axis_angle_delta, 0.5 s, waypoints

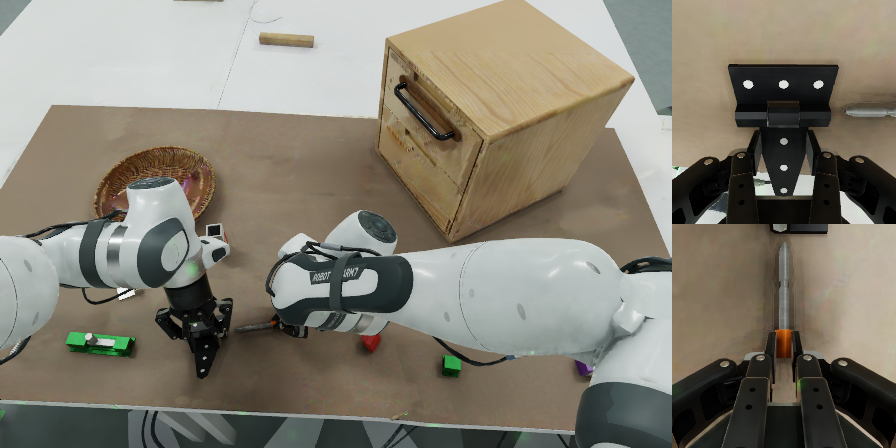R 345 127 20, -10 51 -85, 98 19 0, 14. L 292 262 24, -41 -11 -91, 20 -98 2, 44. Camera -2 -3 862, 57 3 -82, 5 -100 0

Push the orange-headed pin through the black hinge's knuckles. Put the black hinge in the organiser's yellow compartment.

right position: -0.5 0.7 -0.1; rotation: -0.01 0.00 -1.00 0.7; gripper: 0.3
left position: 0.1 -0.1 0.0; rotation: 0.16 -0.57 -0.81 0.3; gripper: 3.3
